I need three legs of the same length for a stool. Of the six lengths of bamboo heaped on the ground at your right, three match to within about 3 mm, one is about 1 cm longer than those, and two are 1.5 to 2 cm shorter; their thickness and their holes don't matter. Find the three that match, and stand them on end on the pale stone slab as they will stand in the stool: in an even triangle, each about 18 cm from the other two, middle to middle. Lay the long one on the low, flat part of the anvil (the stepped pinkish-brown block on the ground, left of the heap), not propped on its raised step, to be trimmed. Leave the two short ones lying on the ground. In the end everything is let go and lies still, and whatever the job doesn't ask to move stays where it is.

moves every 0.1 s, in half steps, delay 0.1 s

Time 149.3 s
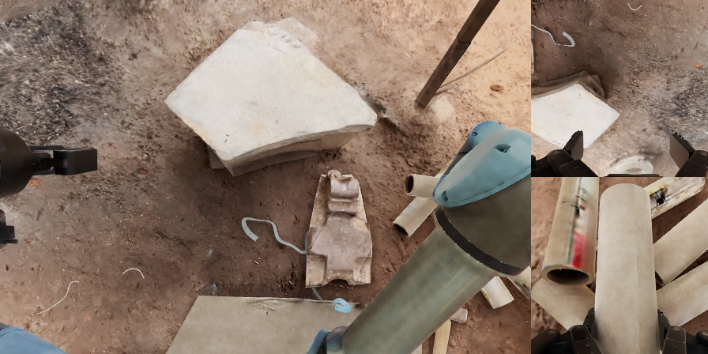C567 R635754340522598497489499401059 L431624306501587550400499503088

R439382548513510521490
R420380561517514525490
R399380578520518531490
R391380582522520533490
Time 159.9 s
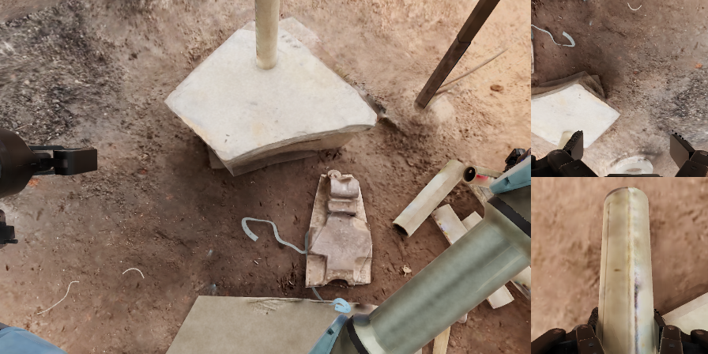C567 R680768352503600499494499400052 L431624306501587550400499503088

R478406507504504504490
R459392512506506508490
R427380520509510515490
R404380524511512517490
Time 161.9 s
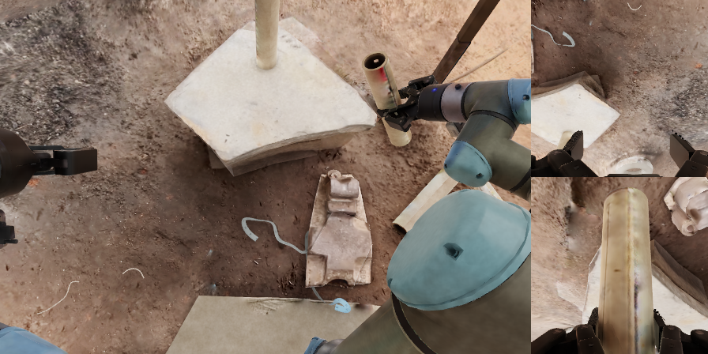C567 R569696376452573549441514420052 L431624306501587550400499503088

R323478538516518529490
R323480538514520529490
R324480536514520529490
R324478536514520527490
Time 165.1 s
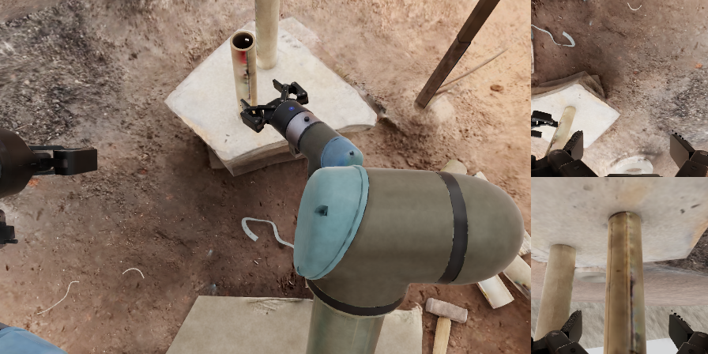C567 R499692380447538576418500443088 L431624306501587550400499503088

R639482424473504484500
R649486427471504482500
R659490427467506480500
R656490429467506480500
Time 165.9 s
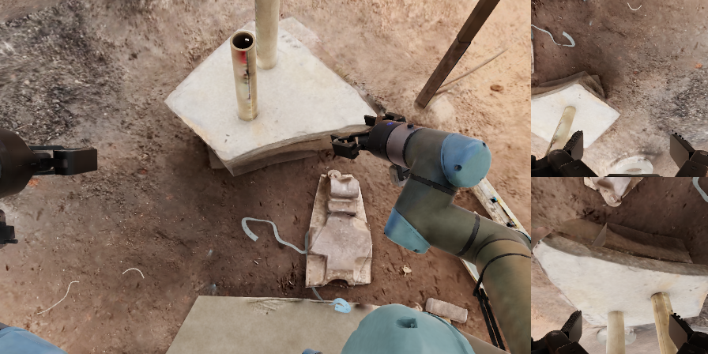C567 R551690353463574557414497449087 L431624306501587550400499503088

R646558435469506482484
R644568434469506482500
R644576434469504482500
R644578434469504482500
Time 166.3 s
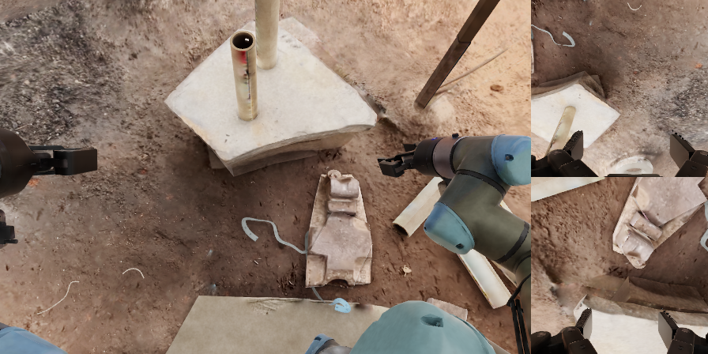C567 R577701341474587542412497452070 L431624306501587550400499503088

R644578434469504482500
R642578434469504482500
R642578434469504482500
R642578434469504482500
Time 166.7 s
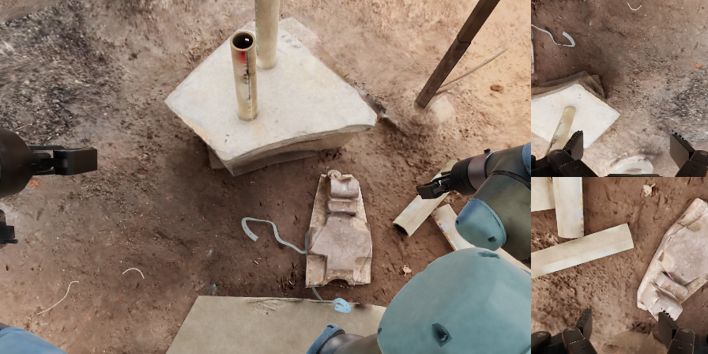C567 R602715330485596524411497455070 L431624306501587550400499503088

R640576434469506482500
R638574436469506482500
R619564445475504484500
R605554452479502487500
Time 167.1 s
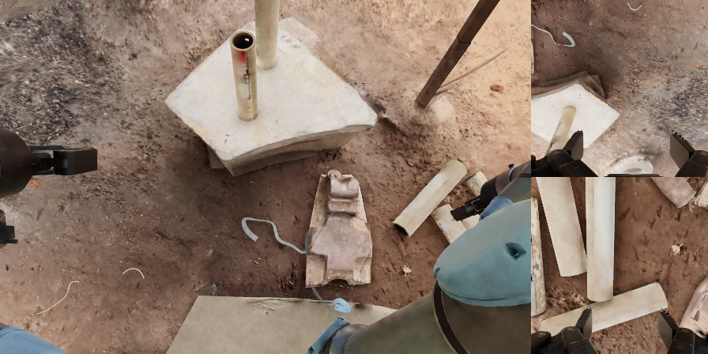C567 R626729318496600506409498458070 L431624306501587550400499503088

R568534470486502491500
R545522481490502493500
R518508493
R510502497
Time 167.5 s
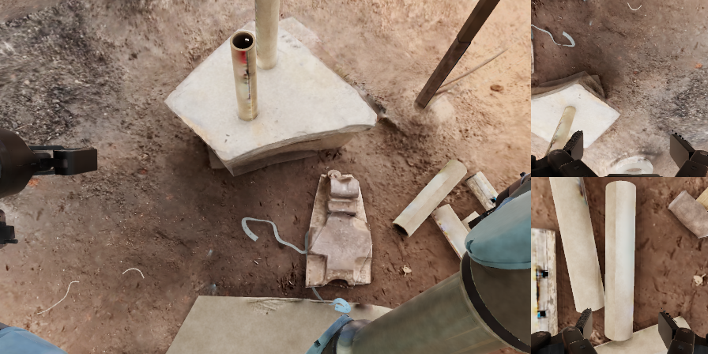C567 R638736313501600497409499459070 L431624306501587550400499503088

R504498500
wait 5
R502508496
R502516492
R507546478
R508568466
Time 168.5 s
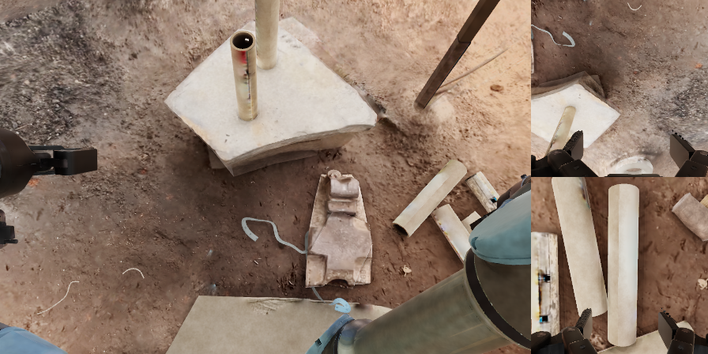C567 R639737312502600497409500459070 L431624306501587550400499503088

R513594455
R513602451
R513600457
R508590464
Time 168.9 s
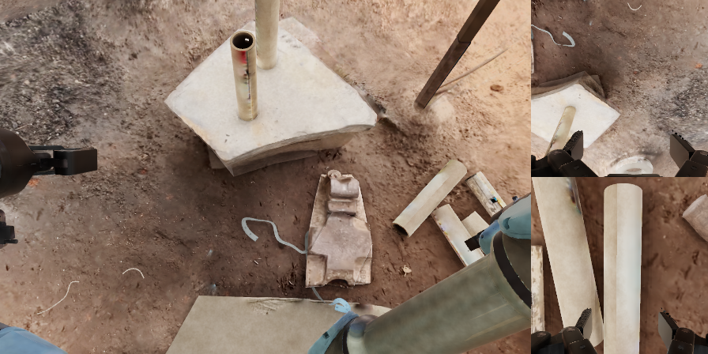C567 R642753304502600497409500459070 L431624306501587550400499503088

R503570478
R501560486
R498548496
R498548498
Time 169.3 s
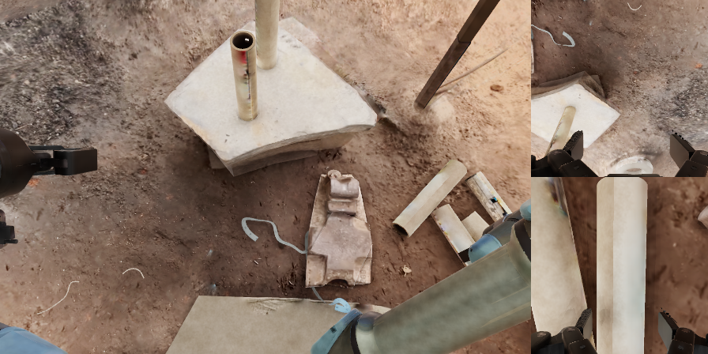C567 R643766301501600497409500459070 L431624306501587550400499503088

R500542498
R500538498
R500524498
R498516500
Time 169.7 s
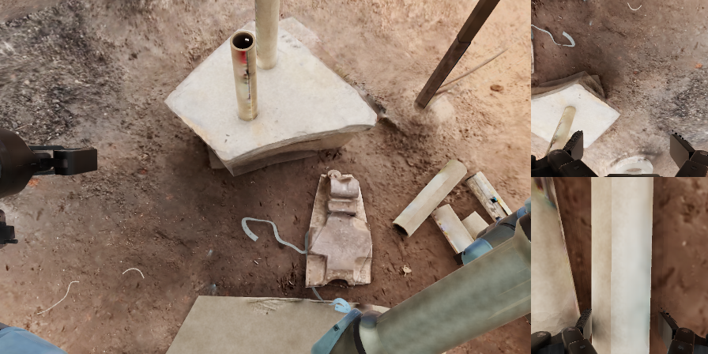C567 R643773300501600497409500459070 L431624306501587550400499503088

R498508500500500502460
R500506500500500502460
R500502500500500500460
R500500500500500500460
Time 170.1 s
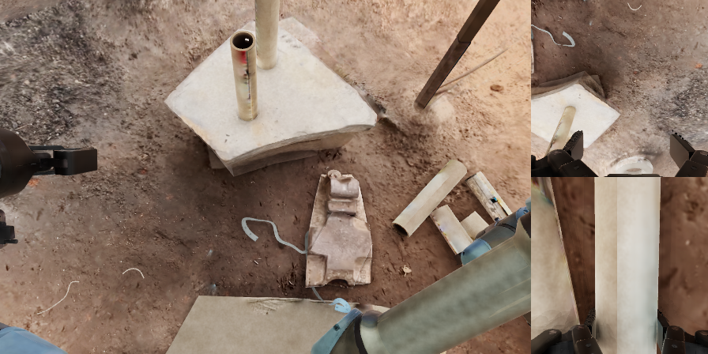C567 R643774300501600497409500459057 L431624306501587550400499503088

R500500500500500500460
R498498500500500500460
hold
hold
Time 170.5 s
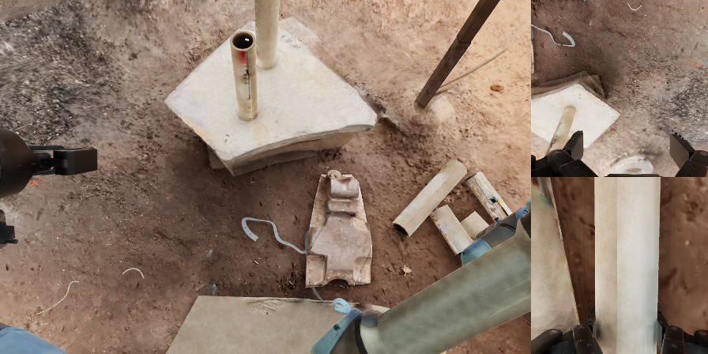C567 R643774300501600497409500459056 L431624306501587550400499503088

hold
hold
R498490500
R498484500
R498460500
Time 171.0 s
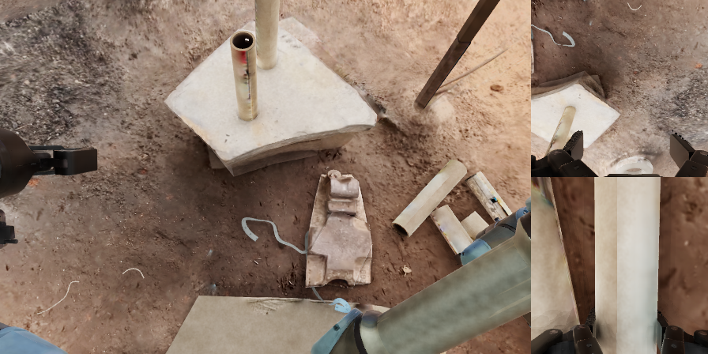C567 R643773300501600497409500459056 L431624306501587550400499503088

R498442502
R494418502500498500490
R490408501
R462418504500488502490
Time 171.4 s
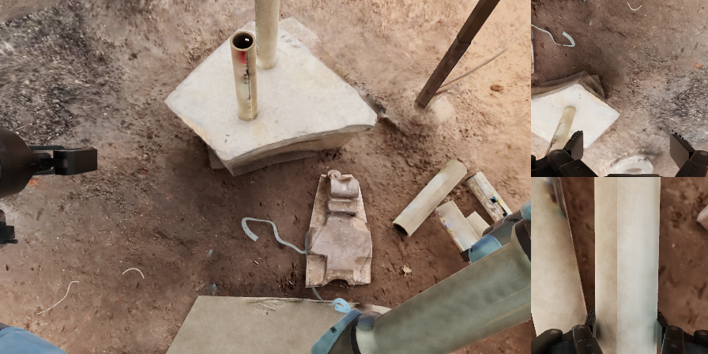C567 R643762300501600497409500459056 L431624306501587550400499503088

R440432506500480502490
R395464510500468502490
R375480513502462500490
R351498515502456500490
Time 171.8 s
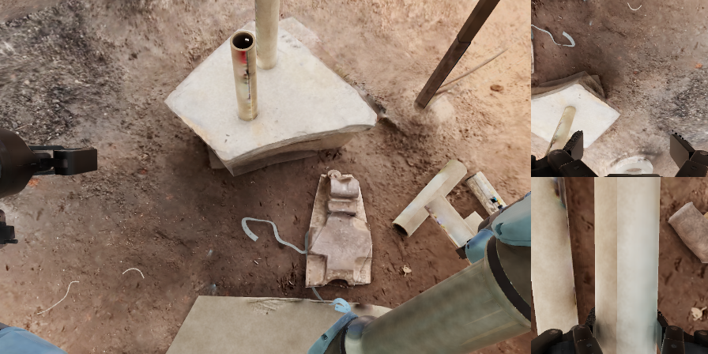C567 R630751301501600497415499447056 L431624306501587550400499503088

R349500517502454500490
R343502517500454502490
R343502515500454502490
R343502515502454502490
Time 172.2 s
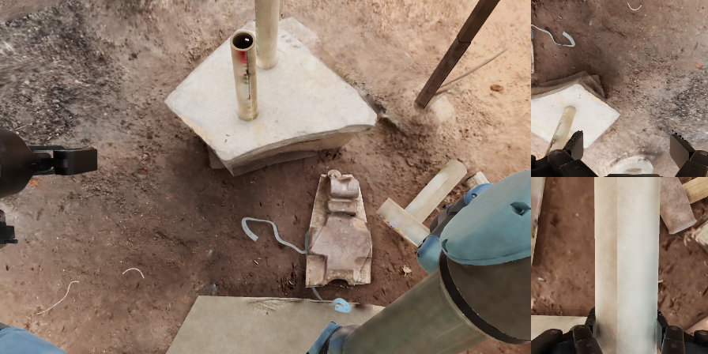C567 R603751304501600498433499426056 L431624306501587550400499503088

R345502515502452502490
R347504517502454502490
R347504515500454500490
R365516512502460500490
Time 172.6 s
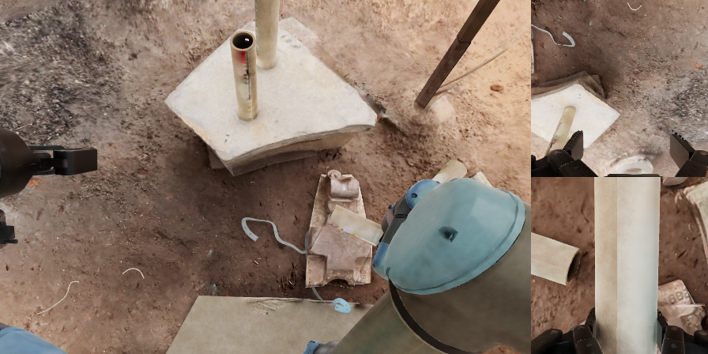C567 R575752307501600499457499410056 L431624306501587550400499503088

R383528509500466502490
R426546506500478502490
R450554503500486502490
R480552501500494500490
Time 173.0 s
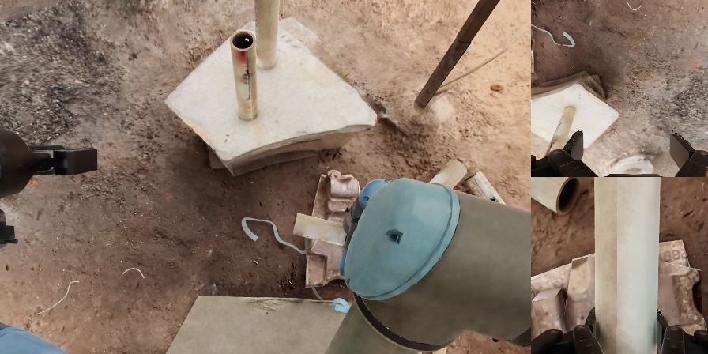C567 R557757309500600500475500403056 L431624306501587550400499503088

R490544499
R498528500
R500518498
R500508500
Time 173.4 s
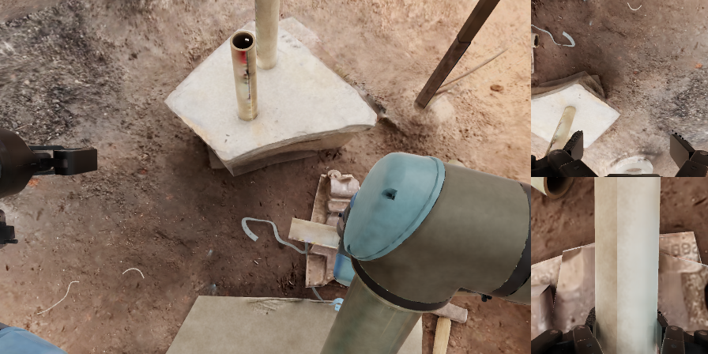C567 R555764309500600500477500403056 L431624306501587550400499503088

R500504500
hold
hold
hold
R500502500500500500520
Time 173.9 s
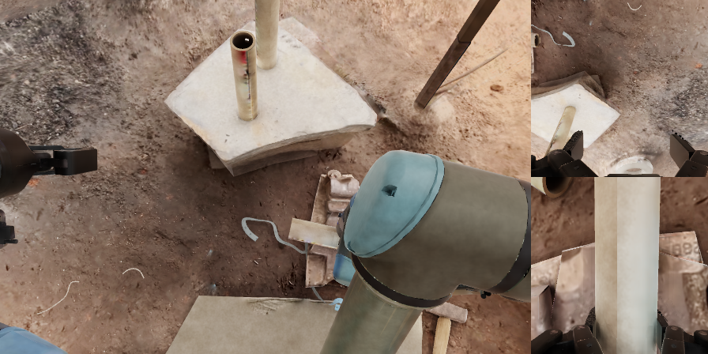C567 R555764309500600500477500403056 L431624306501587550400499503088

R500502500500500500520
R500494500500500500520
R500486500500500500513
R502462500
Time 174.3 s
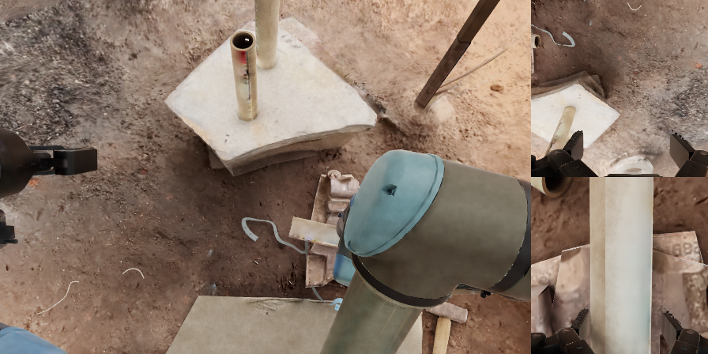C567 R555764309500600500477500403076 L431624306501587550400499503088

R504446502500504500500
R519430511500516500506
R533430518500528500506
R560440534500548500505
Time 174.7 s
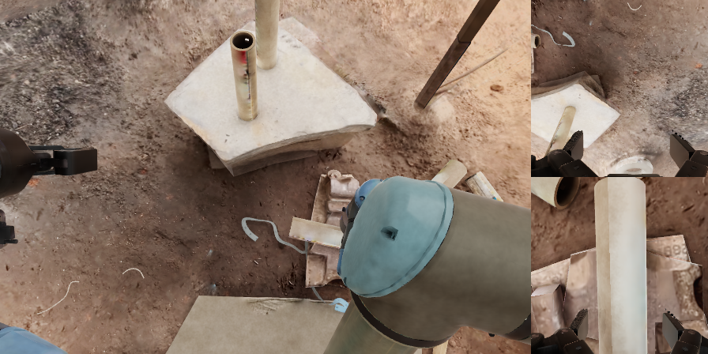C567 R556755310500600499472499404080 L431624306501587550400499503088

R578452543500560500500
R597468552500576500500
R603474554502580498500
R605478556502586498500
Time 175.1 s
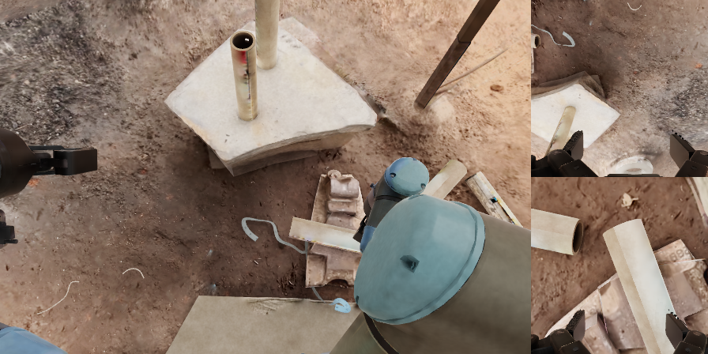C567 R570747317500600499438499421083 L431624306501587550400499503088

R605480556500584500500
R605480556500586502500
R607480556500584500500
R605480556500586500500
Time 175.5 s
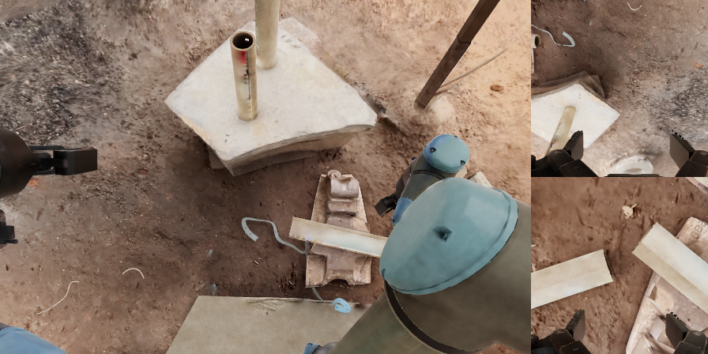C567 R589743328500600500407500464083 L431624306501587550400499503088

R605480556500584500500
R605482554500586500500
R605482554500584500500
R605482554500584500500
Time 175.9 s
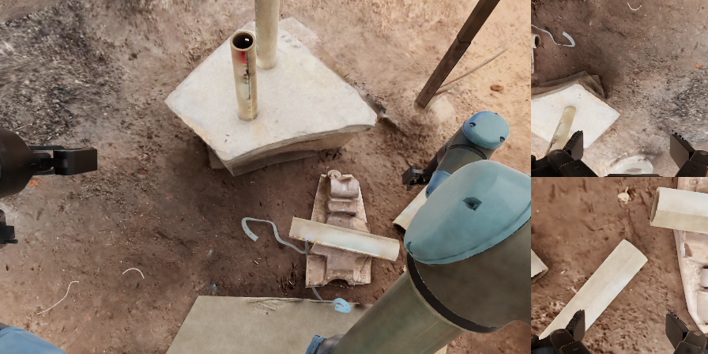C567 R608739338500600500401500516083 L431624306501587550400499503088

R603482554500582500500
R587484547500570500500
R574486538500560500500
R547492523500538500500
